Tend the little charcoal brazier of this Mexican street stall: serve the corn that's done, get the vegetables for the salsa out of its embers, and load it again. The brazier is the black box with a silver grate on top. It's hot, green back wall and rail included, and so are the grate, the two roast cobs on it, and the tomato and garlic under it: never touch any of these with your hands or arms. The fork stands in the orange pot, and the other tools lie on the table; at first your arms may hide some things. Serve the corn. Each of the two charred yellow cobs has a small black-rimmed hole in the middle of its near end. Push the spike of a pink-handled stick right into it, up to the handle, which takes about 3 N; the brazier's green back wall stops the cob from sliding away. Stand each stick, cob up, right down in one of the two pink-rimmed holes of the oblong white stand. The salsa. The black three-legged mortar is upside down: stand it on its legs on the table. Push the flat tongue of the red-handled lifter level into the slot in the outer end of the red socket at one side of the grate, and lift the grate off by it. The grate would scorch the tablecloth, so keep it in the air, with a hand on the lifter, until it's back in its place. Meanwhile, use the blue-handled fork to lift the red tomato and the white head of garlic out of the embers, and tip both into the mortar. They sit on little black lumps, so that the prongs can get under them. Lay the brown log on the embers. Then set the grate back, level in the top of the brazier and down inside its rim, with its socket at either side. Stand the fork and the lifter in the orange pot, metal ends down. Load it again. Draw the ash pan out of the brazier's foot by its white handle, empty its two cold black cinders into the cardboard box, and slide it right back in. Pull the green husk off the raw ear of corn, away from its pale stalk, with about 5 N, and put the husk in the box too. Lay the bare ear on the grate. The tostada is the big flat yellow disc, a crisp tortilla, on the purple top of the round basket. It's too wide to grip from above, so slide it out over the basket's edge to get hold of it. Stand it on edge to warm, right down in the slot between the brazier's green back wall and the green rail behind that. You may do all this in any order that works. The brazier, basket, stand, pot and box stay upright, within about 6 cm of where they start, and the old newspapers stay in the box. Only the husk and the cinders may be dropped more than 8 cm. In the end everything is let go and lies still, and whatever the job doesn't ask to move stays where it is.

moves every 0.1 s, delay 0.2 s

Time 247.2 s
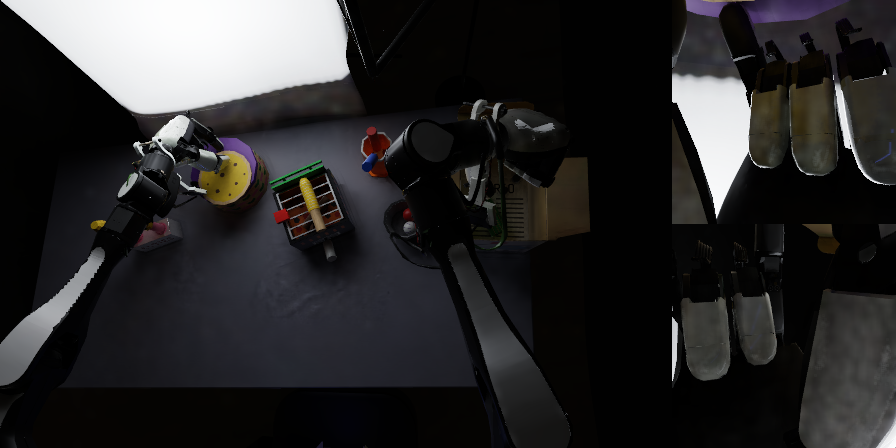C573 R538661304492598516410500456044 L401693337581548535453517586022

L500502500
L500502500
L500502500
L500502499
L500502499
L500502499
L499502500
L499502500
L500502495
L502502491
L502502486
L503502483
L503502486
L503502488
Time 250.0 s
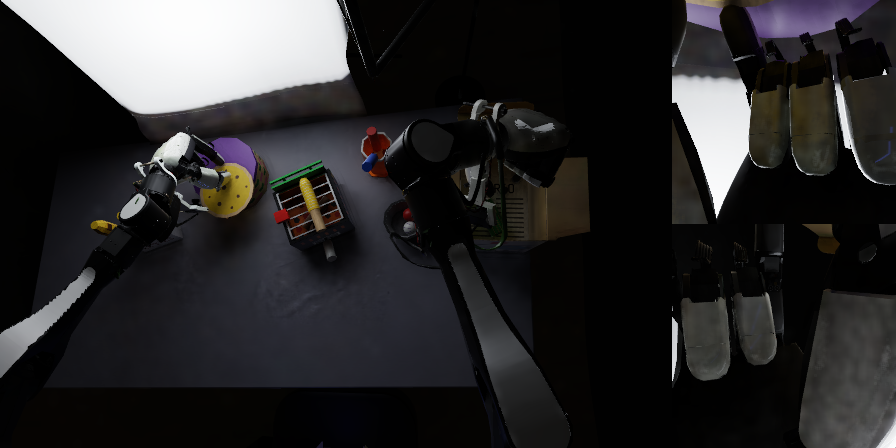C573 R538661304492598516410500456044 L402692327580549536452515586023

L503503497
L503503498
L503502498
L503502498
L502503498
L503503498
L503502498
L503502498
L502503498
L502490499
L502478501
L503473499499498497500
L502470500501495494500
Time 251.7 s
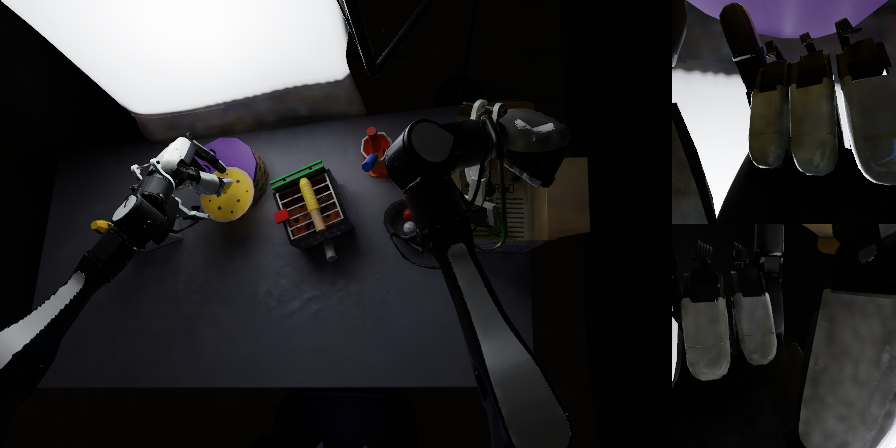C573 R538661304492598516410500456044 L406687320581547536449526582023

L500475477496486487500
L499476478496485487500
L497480480496485488500
L496482482497486488500
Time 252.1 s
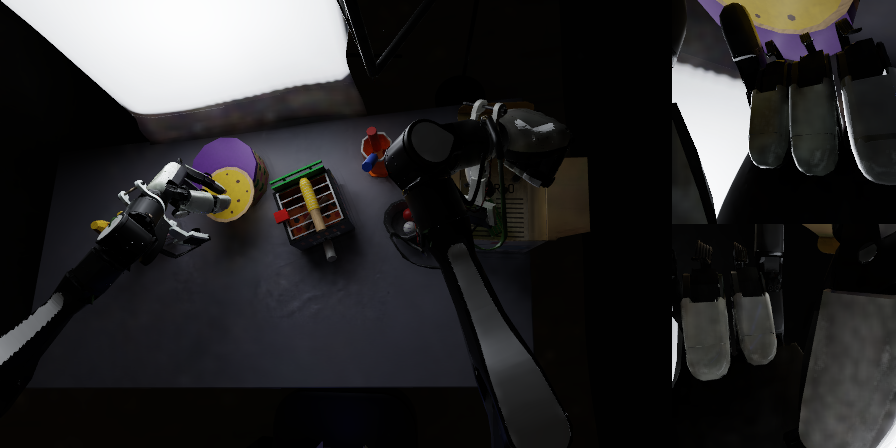C573 R538661304492598516410500456044 L408683309581538545442541570023

L494487485497486487500
L493490487496485487500
L491495491495485488500
L490498493495486488500
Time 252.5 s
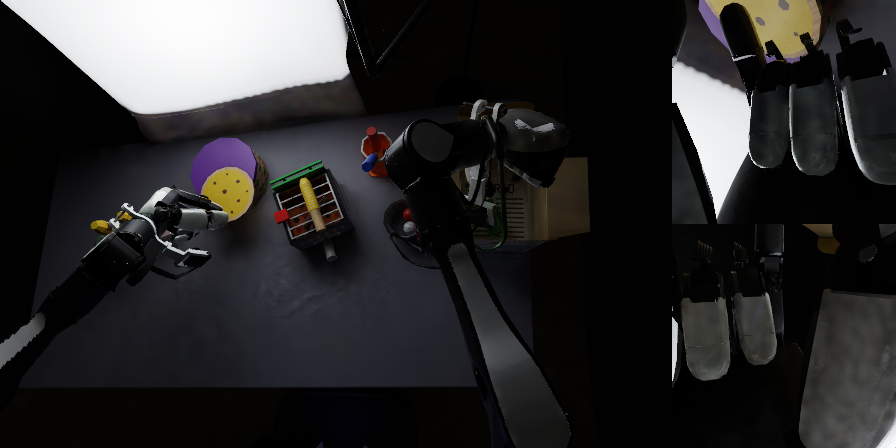C573 R538661304492598516410500456044 L409680298576529558438559552023

L489500497496485488500
L488501500496485488500
L490501502496486487500
L491500504496485487500
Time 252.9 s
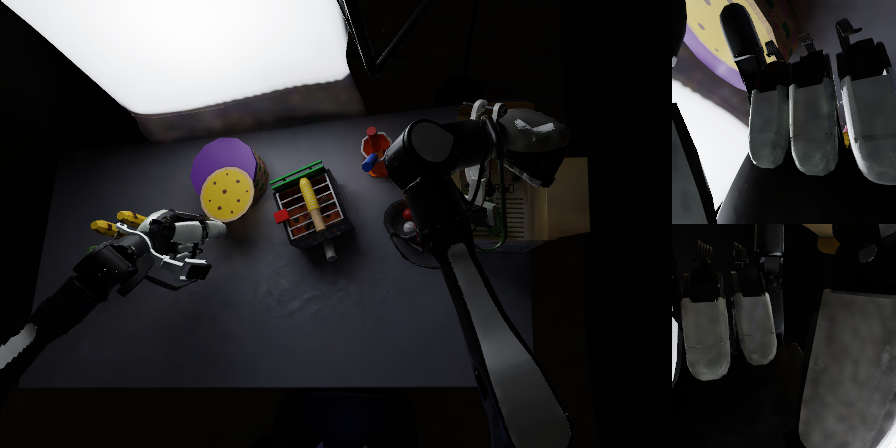C573 R538661304492598516410500456044 L407683293569524568441573534023

L492499506496485487500
L492499506496485487500
L494499506497485487500
L494499505497485487500
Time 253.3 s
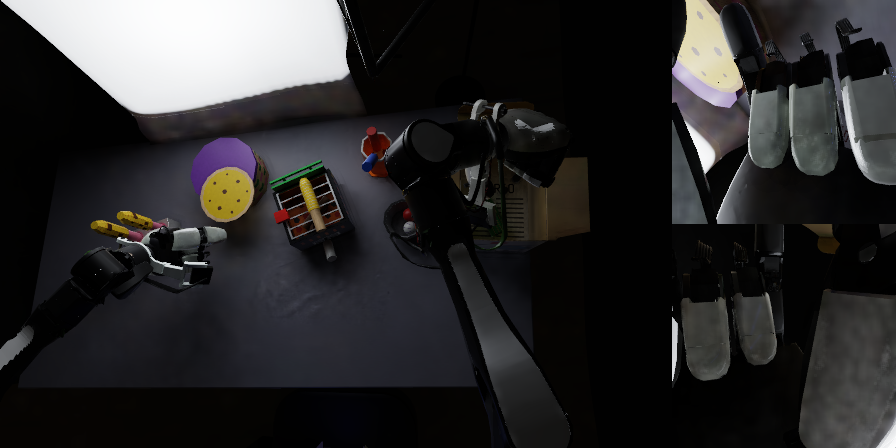C573 R538661304492598516410500456044 L407687290561522576449584518023

L495500505497486487500
L494500506497485488500
L493500510497484488500
L491500513497484489500
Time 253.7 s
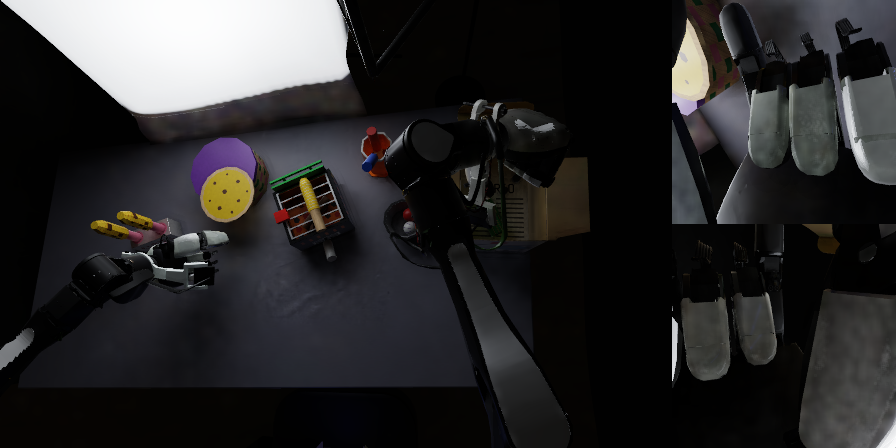C573 R538661304492598516410500456044 L407690288550520584463593501023

L489500518497484489500
L488500521498485491500
L490497520500488494500
L492495519502491495500
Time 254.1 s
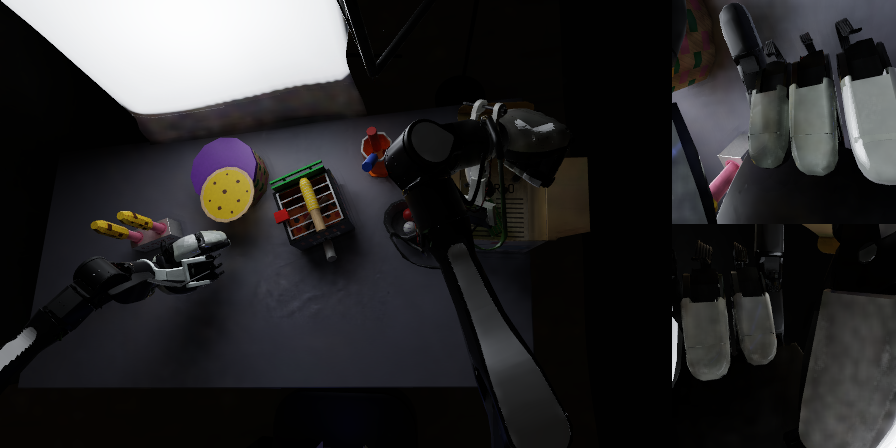C573 R538661304492598516410500456044 L405693288536521591478597486023

L492494518502492496500
L491494518502492497500
L491494517502493497500
L492494517502493497500
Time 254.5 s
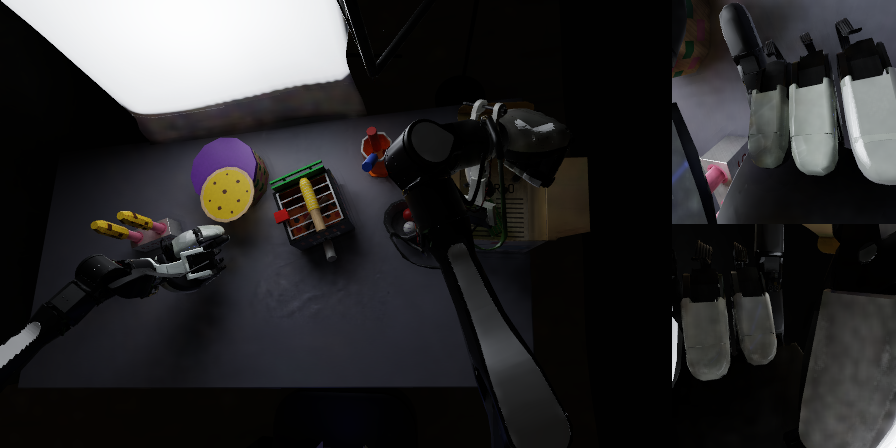C573 R538661304492598516410500456044 L403696292526523594488597480023

L492494517502493497500
L493493515503495498500
L494492512504497499500
L495491511504497500500
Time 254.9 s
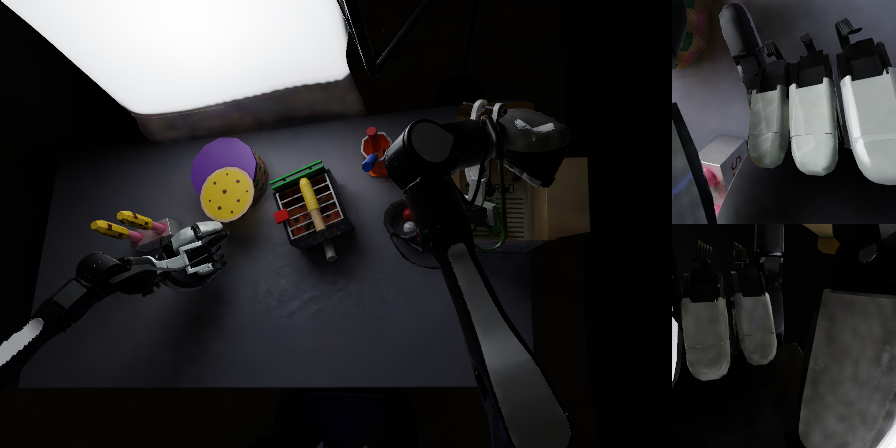C573 R538661304492598516410500456044 L401696294521524595493597477023

L495491511503498500500
L495490511503498500500
L496491510504498500500
L497493508503498500500
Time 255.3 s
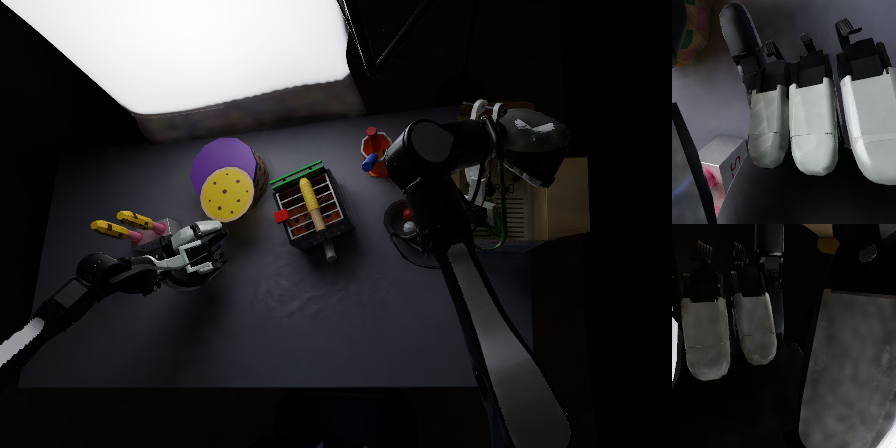C573 R538661304492598516410500456044 L401697295520524595493597477023

L498496504
L499497502
L499498501
hold
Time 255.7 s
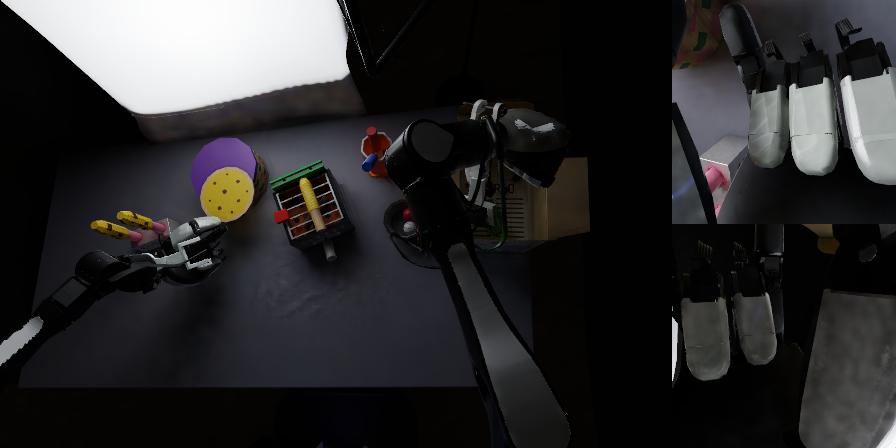C573 R538661304492598516410500456044 L401695297519521596494598480023

hold
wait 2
L501500506
L503500510
L503500512
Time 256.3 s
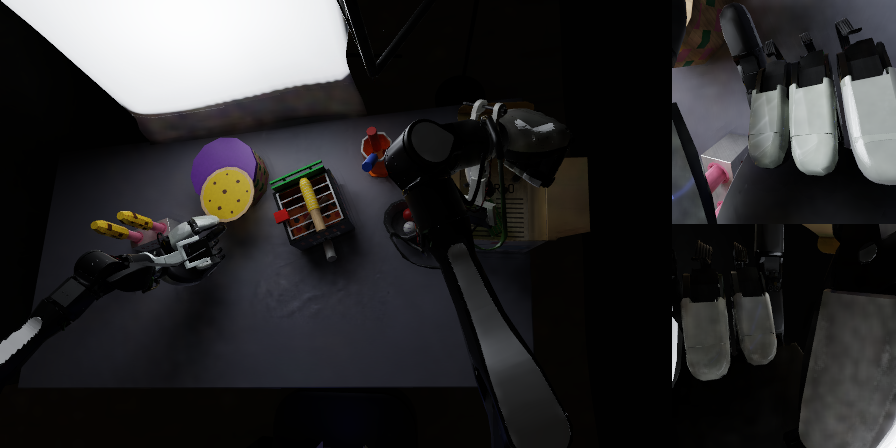C573 R538661304492598516410500456044 L400695297518521596494598480023

L505501507
L503501505
L502501506
L503501508
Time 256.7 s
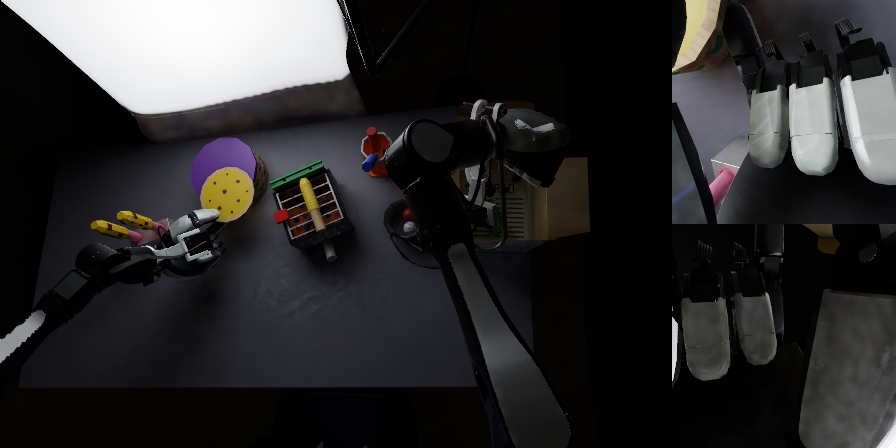C573 R538661304492598516410500456044 L401695300517521596494598480023

L503501508
L504501507
L502500504
L502500502
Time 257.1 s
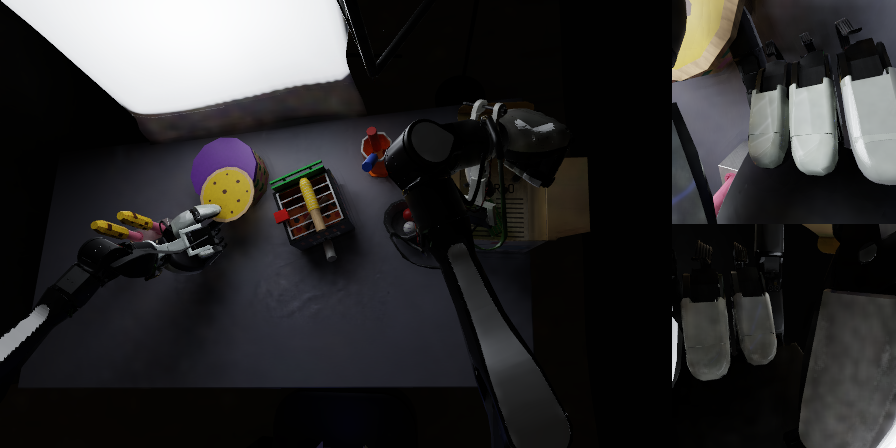C573 R538661304492598516410500456044 L401695303518521596493598480023

hold
hold
hold
L501501499500501499475
L501500500500501499475
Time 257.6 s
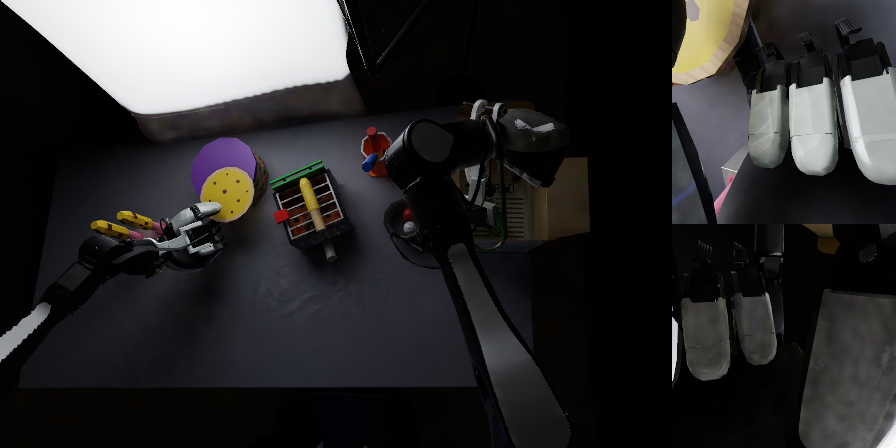C573 R538661304492598516410500456044 L401695304517521596494598480023

L500500500500500500485
hold
hold
hold
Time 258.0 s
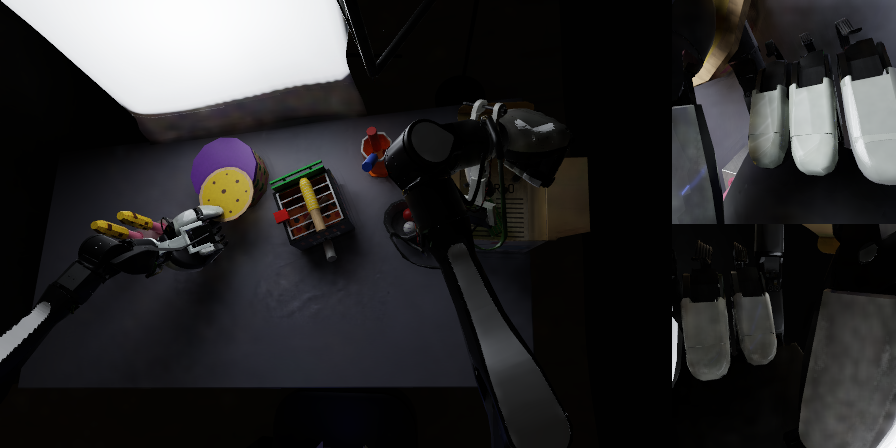C573 R538661304492598516410500456044 L402695304518521596494598480003

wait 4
R504499485499496500500 L501488500500501501500
R508498471499492500500 L502476500501503502500
R511498466499492501500 L503473500502503502500
R514499462500493501500 L502481501503505505500
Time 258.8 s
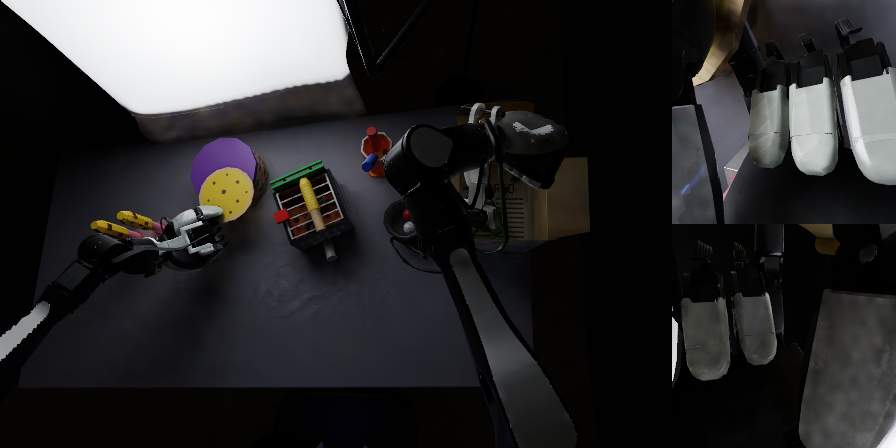C573 R538661301492598515412500452044 L402693304520522596492598480003

R512500461501493501500 L503490499503508507500
R511500458500492501500 L505492500504509508500
R508500471500495500500 L504495501503506505500
R508500471501495500500 L505495501503506505500
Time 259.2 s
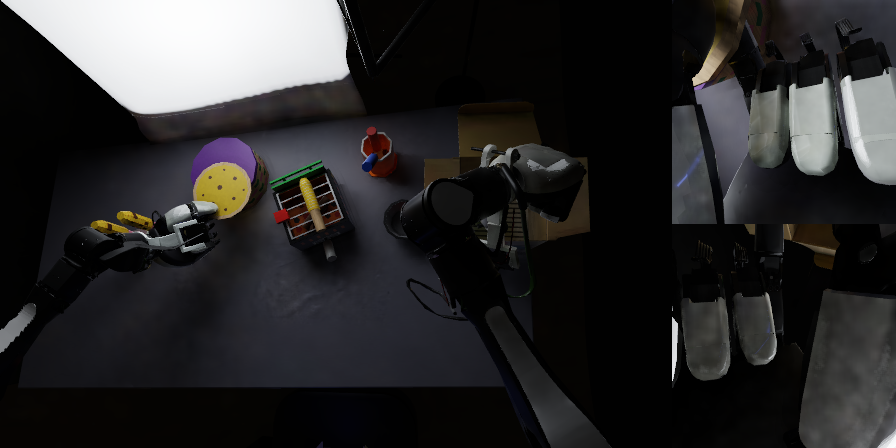C573 R541660290489598514417499444044 L403687304524520595485597483003

R506500467501493501500 L506494501503508507500
R507500460501492501500 L507492501504509508500
R507501471501496501500 L505494501503505504500
R505503471501496500500 L505495501503506505500
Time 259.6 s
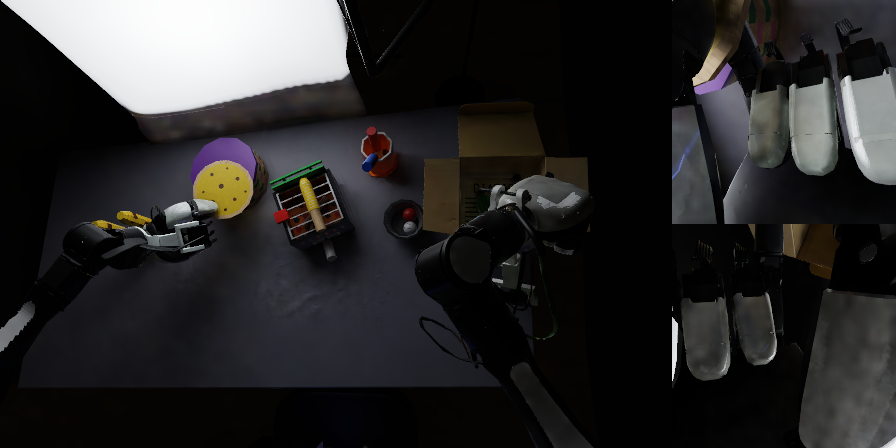C573 R544660279488598513423499436045 L403685304532519593474596489003

R504503467501493500500 L506495501504508507500
R504503460501492500500 L508492503505508508500
R505503471501496501500 L506494501503505505500
R502502485 L508493501504508507500
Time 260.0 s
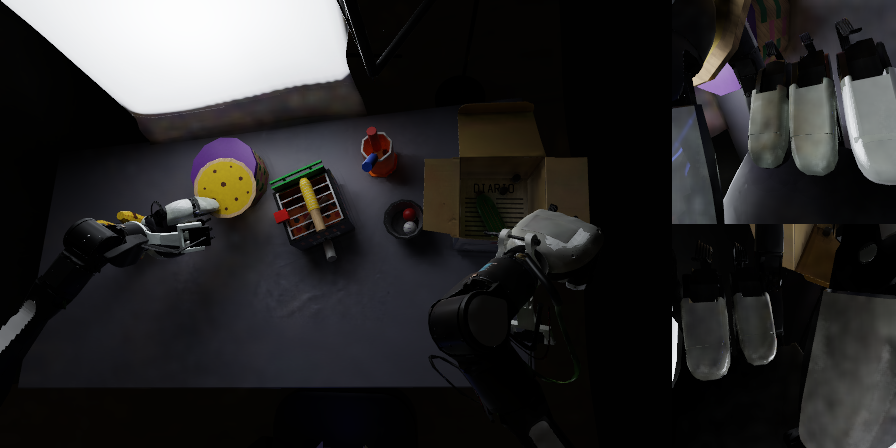C573 R546660266488599512430500429045 L405683305539518590464593497003

R500501497 L509491502505511511500
L512488504507513513500
L514488503507513513500
L513489503507513513500
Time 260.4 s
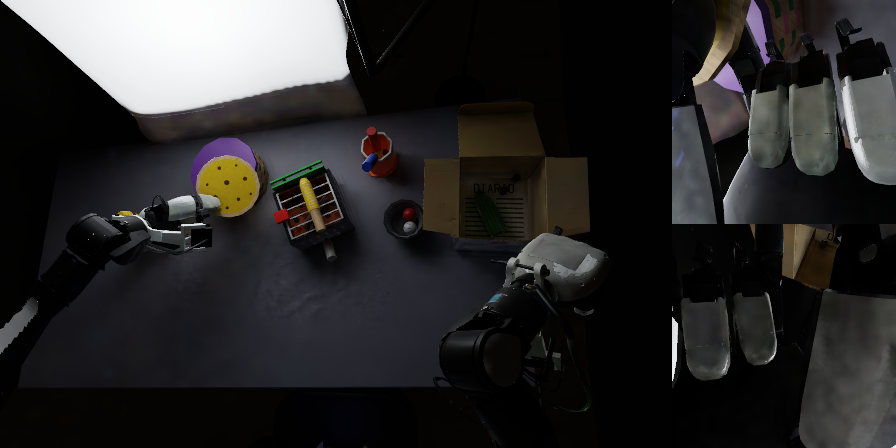C573 R547661260487598512431499428045 L407680305548519586452587507003

L513489503507513513500
L513488503507513513500
L513488503507513514500
L514488504507512514500
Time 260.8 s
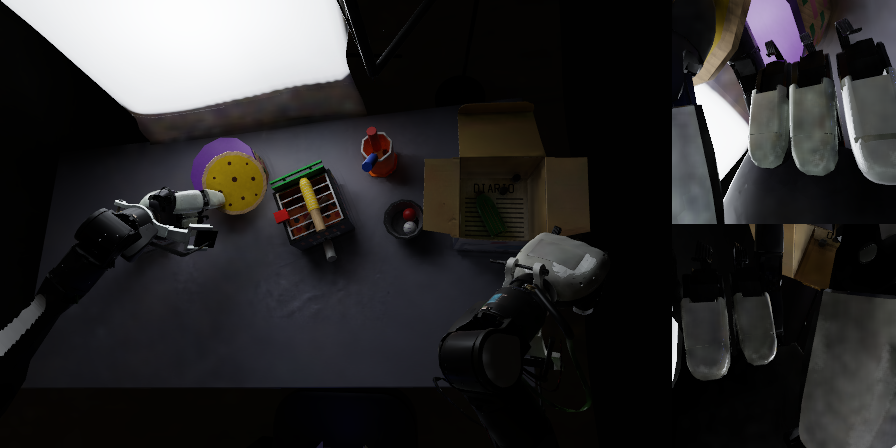C573 R547661260487598512431500428045 L410677306557522579441577522003

L515489504507512514500
L516489504507512514500
L517489504507512514500
L517489504507512514500
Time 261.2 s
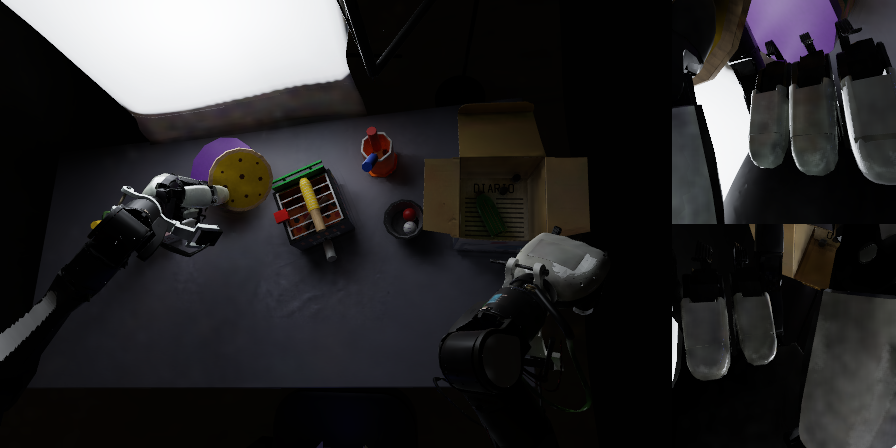C573 R547661260487598512431500428045 L414673308565528570432562539003

L517489505507512514500
L518489505507512514500
L518490506507511514500
L518491506507511514500
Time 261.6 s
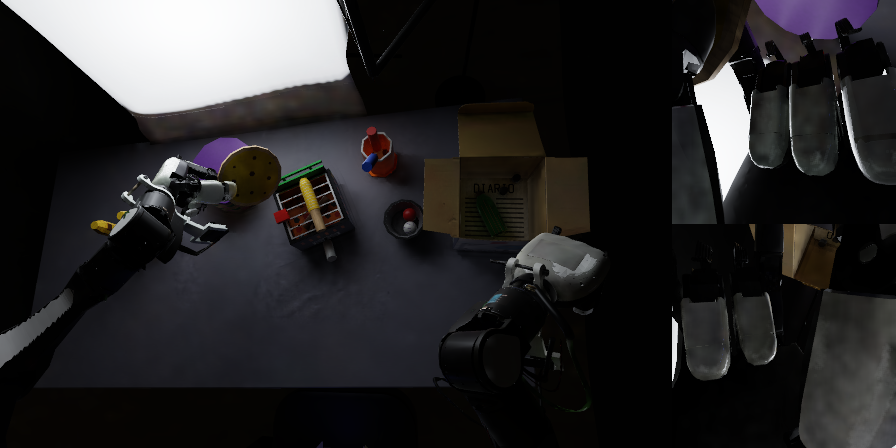C573 R547661260487598512431500428045 L420669310570538560429541557003

L518491507508511514500
L518491507508510514500
L518492507508510515500
L518494507508510515500
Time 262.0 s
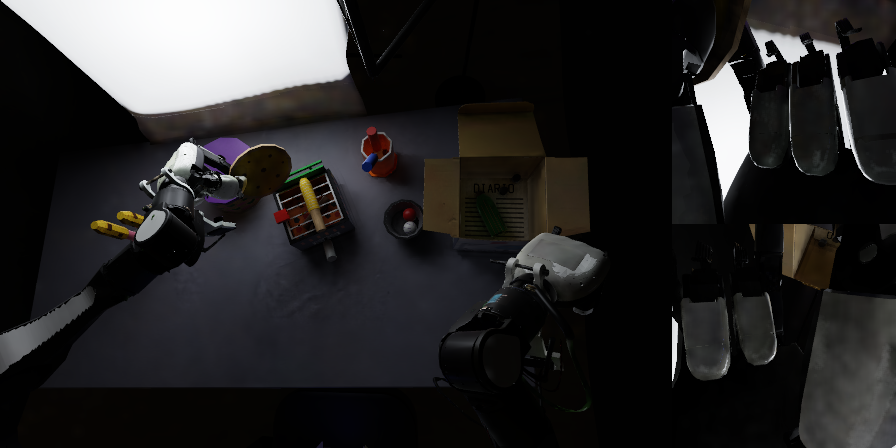C573 R547661260487598512431500428045 L426666312570547553433520571003

L518494507508510515500
L517495506507509514500
L516495505506508512500
L514496504505507509500
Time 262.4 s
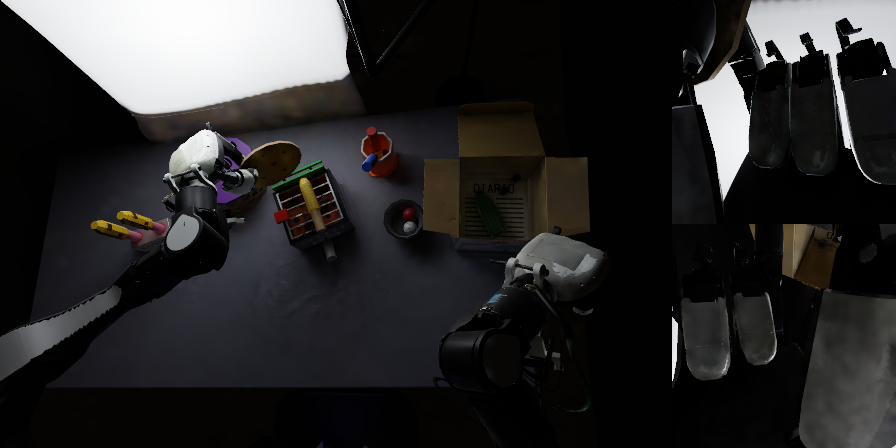C573 R547661260487598512431500428045 L432663315566557549441499580003

L508498503503504505500
L504502502502501503500
L502505501502501502500
L502507501501501502500
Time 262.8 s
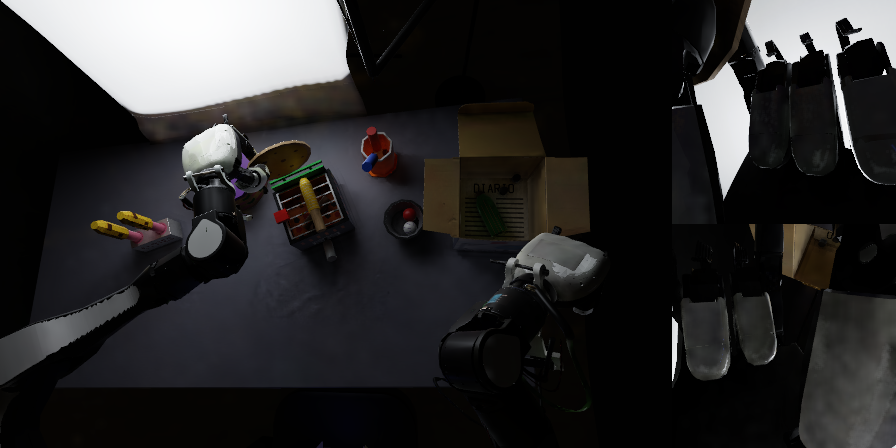C573 R547661260487598512431500428045 L436662316564561547448489585003

L503508501501501502500
L504507501501501502500
L503503501
hold
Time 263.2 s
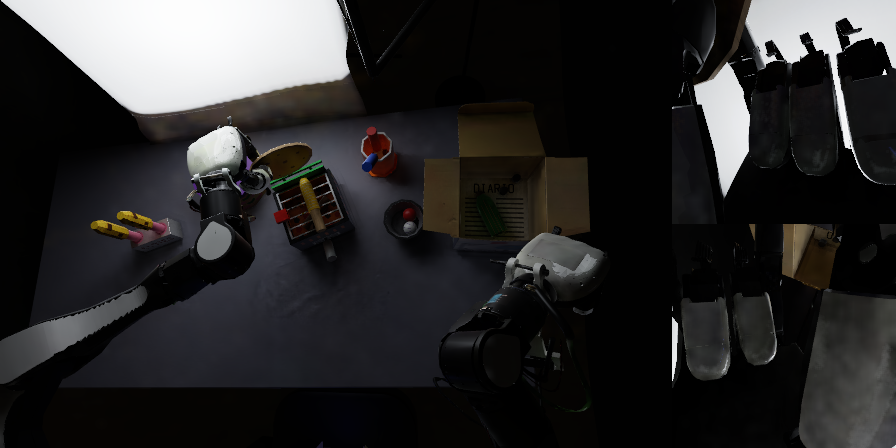C573 R547661260487598512431500428045 L436664317562562548449486585003

hold
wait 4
L503501501498503499500
L505502502495506498500
L503503503497504498500
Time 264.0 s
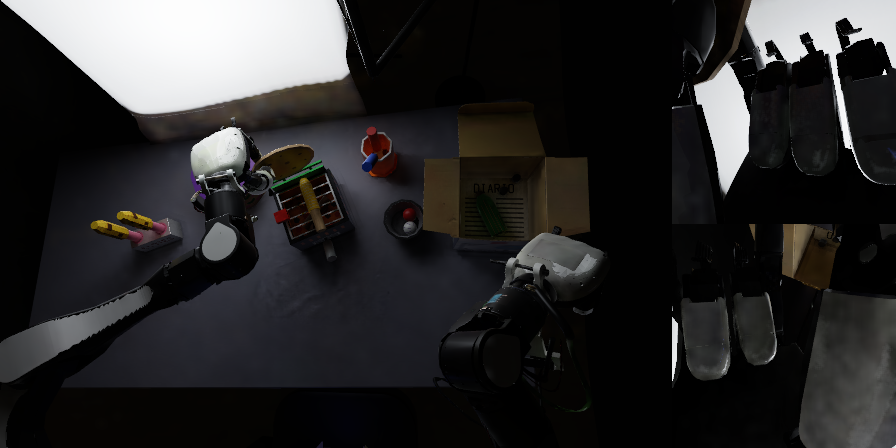C573 R547661260487598512431500428045 L437665317562563547450486585003

L501504502
L498506501
L498509500
L497509500
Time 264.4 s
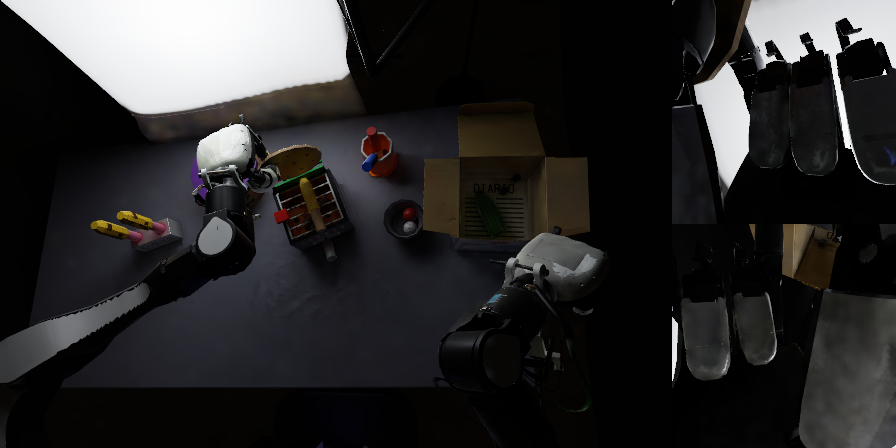C573 R547661260487598512431500428045 L440666317566563542454489588003

L498507501
L498505503
L497505504
L496506504
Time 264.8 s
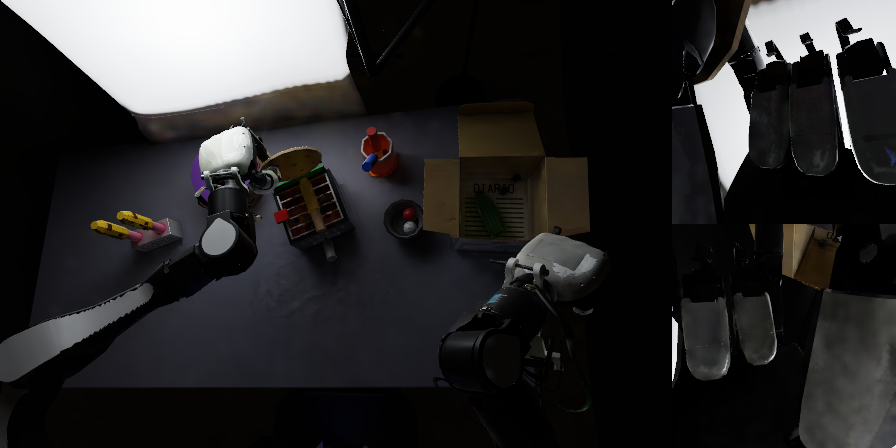C573 R547661260487598512431500428045 L439668318566563542454489588003

L496507504
L498506502
L500506500
L499504499
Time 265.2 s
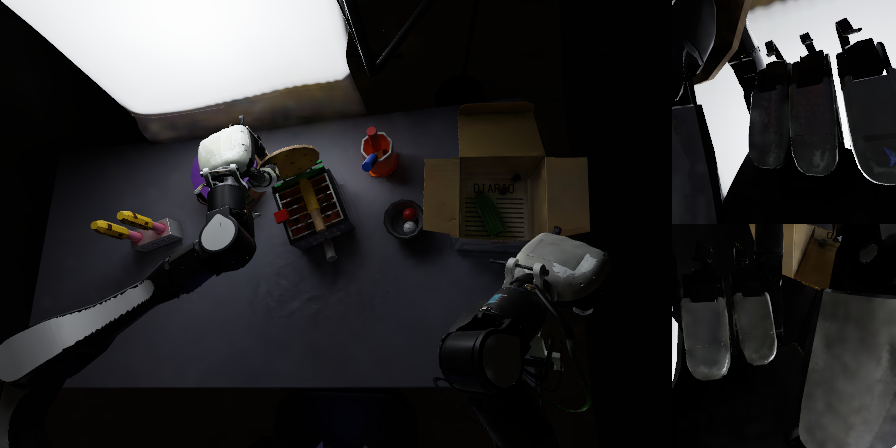C573 R547661260487598512431500428045 L438670319565563542454489588003

L499503499
hold
hold
hold
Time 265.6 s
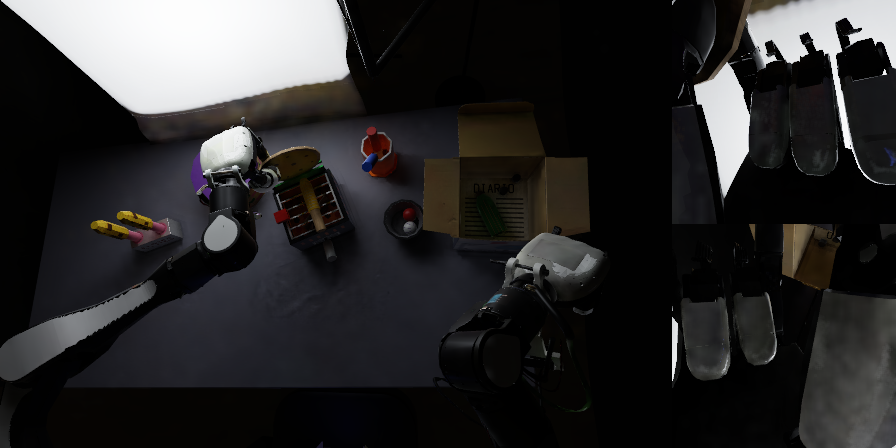C573 R547661260487598512431500428045 L438671319565563542454489588003

hold
L499506500
L500512499
L500516499
L500516499
L500512500
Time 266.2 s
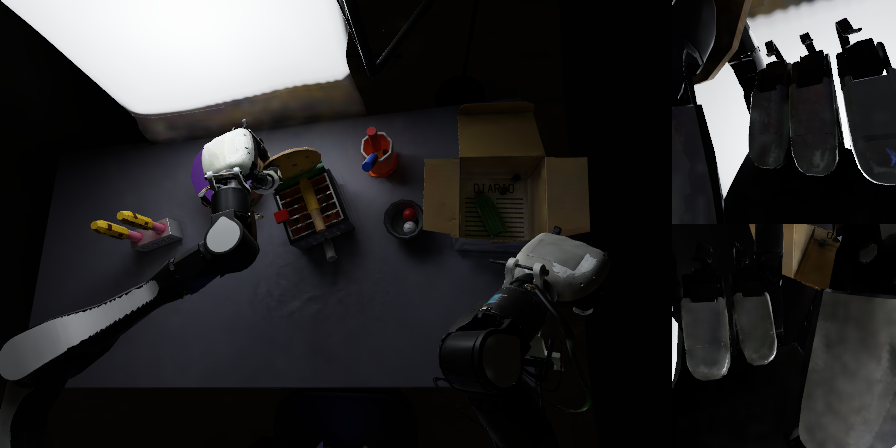C573 R547661260487598512431500428045 L438674319565563543453489588003

L500510500
L500508500
L501508500
L501508500
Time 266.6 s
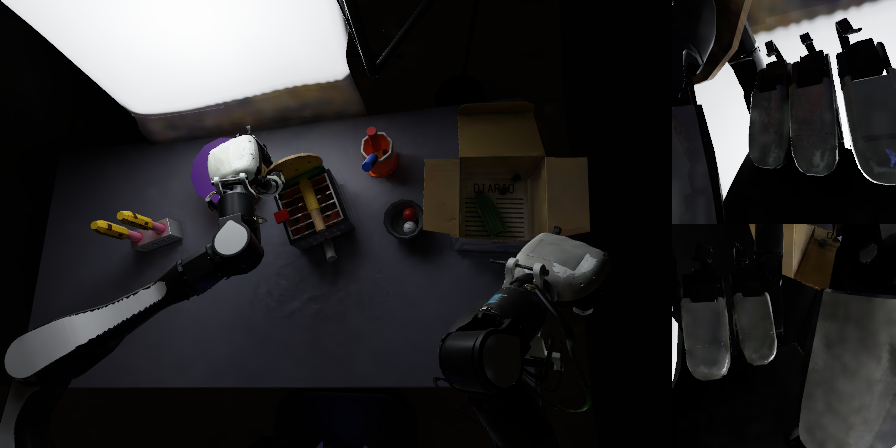C573 R547661260487598512431500428045 L437679319565563542453489588003

L501507500
L500508500
L500504500
L500502500
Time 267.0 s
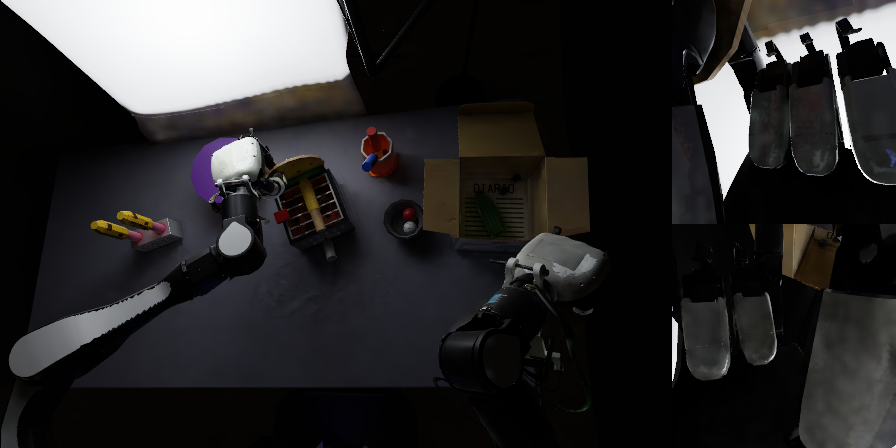C573 R547661260487598512431500428045 L438681319565563542453489588003

hold
hold
hold
L501500501500500500526
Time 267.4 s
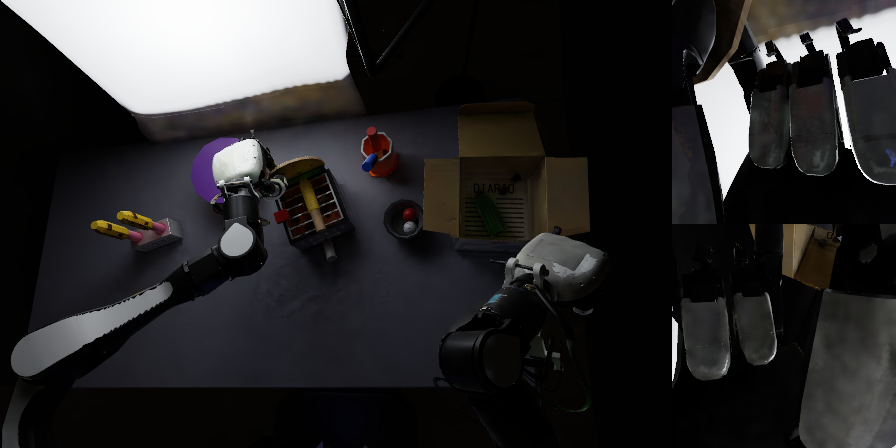C573 R547661260487598512431500428045 L437682318565563542453489588003

L501500501500500500526
L500500500500500500519
L500500499499500500512
L500500500499500500508
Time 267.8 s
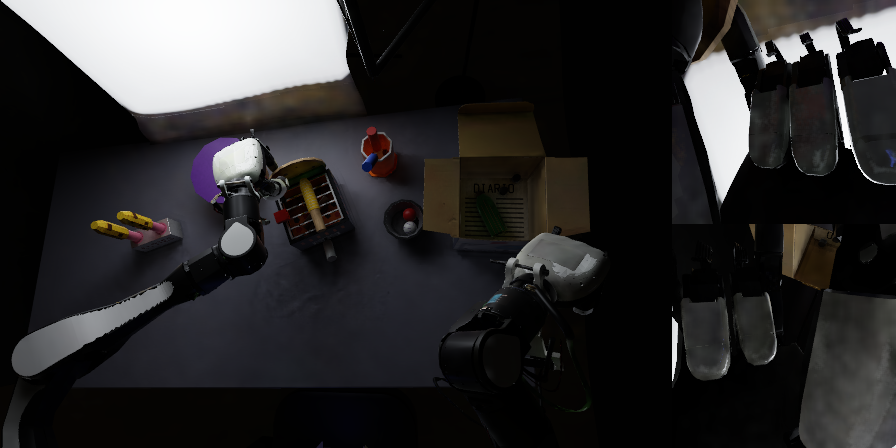C573 R547661260487598512431500428045 L437682319565563542453489588014

L500500500500500500506
L500500500500500500505
hold
hold
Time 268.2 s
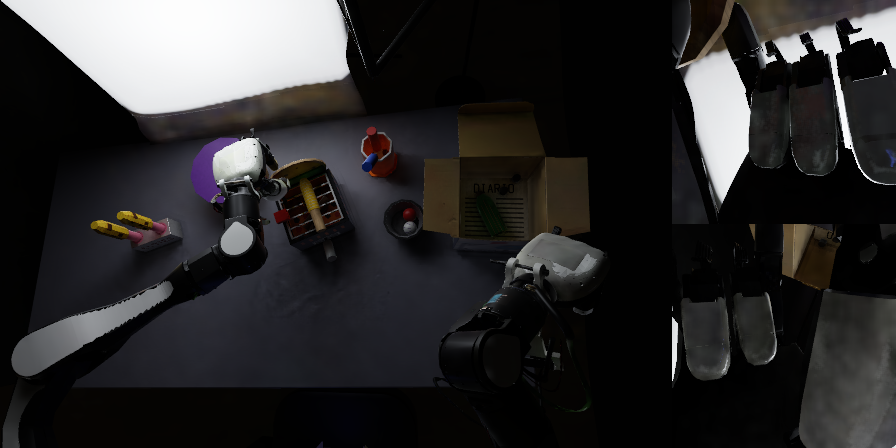C573 R547661260487598512431500428045 L437682319565563542453490588020

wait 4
L493483497
L487466494
L481462489
L476470484
L478484481
L484491484
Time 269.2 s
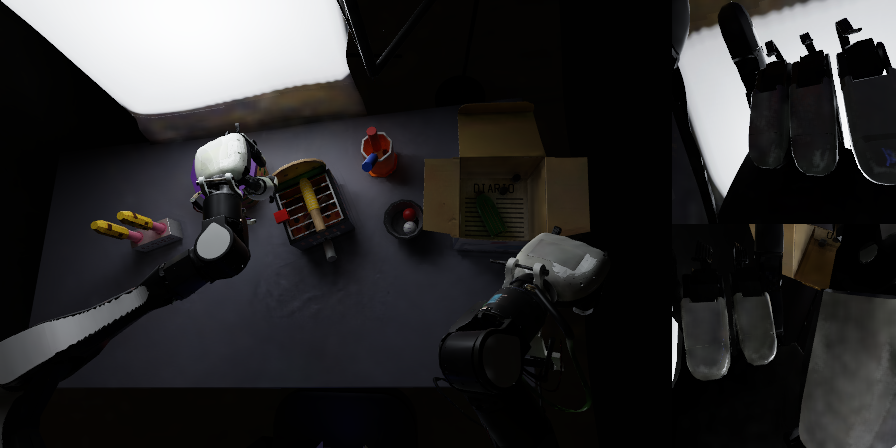C573 R547661260487598512431500428045 L435672317566563542454489588021

L488493488
L491493491
L492494492
L492496494
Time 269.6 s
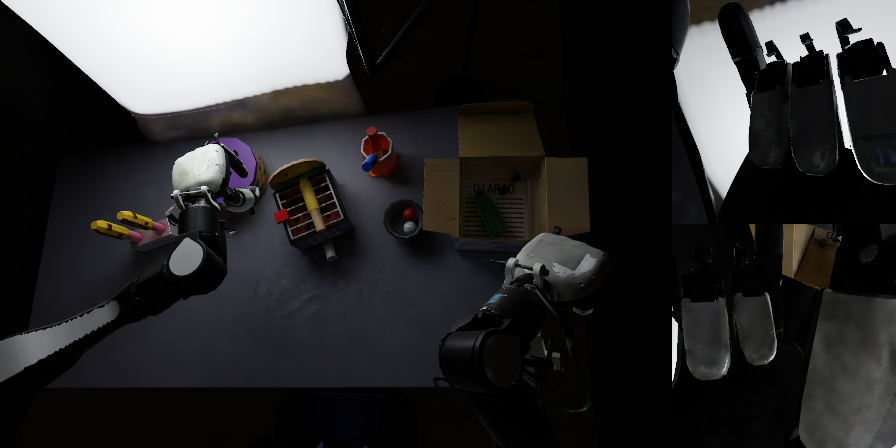C573 R547661260487598512431500428045 L428668310565563542454490588021

L493496495
L494496495
L494496495
L495497496
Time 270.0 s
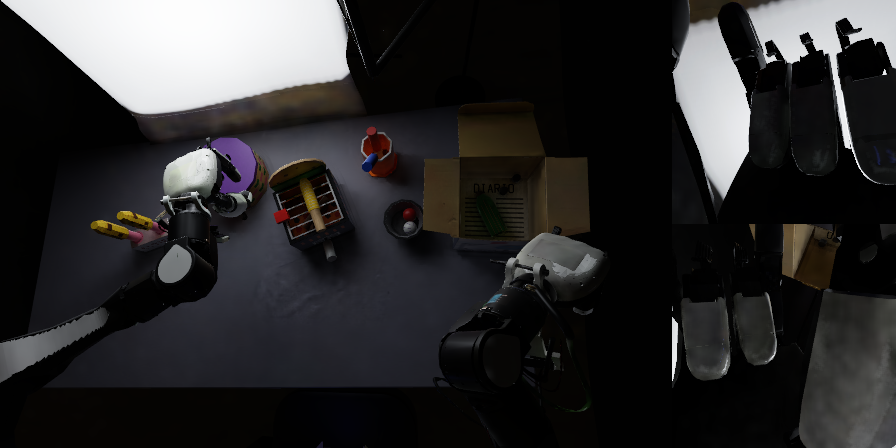C573 R547661260487598512431500428045 L425666308565563542454490588021

L497498497
L498499499
hold
hold
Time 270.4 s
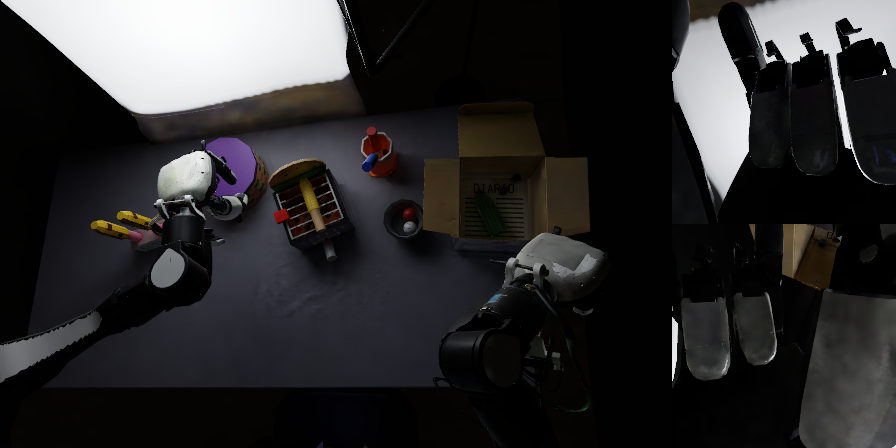C573 R547661260487598512431500428045 L424665307565563542454490588021

hold
hold
hold
hold
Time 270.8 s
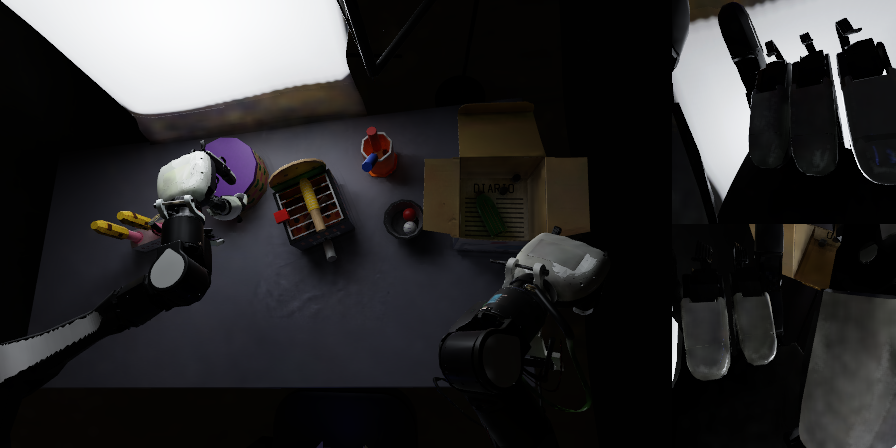C573 R547661260487598512431500428045 L424665307565563542454490588021

hold
hold
hold
hold
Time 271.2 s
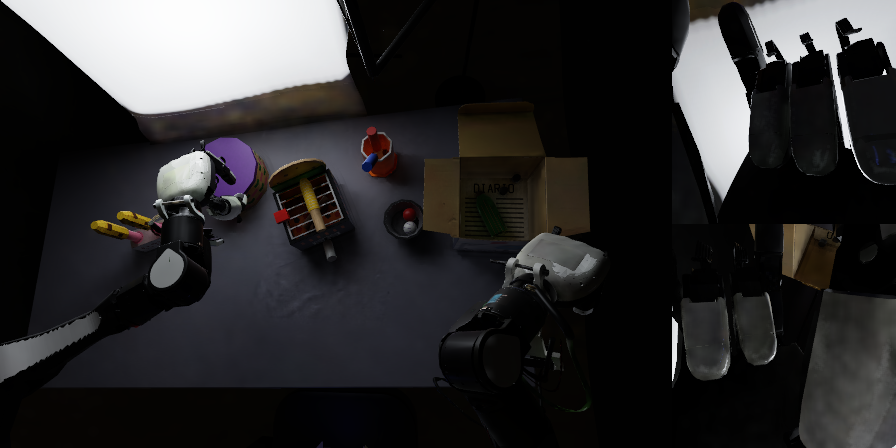C573 R547661260487598512431500428045 L424665307565563542454490588021

hold
hold
hold
hold
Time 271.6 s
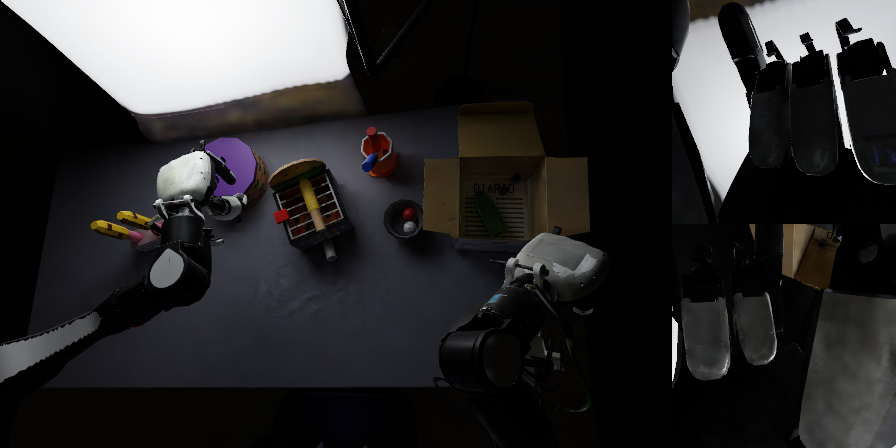C573 R547661260487598512431500428045 L424665307565563542454490588021

done
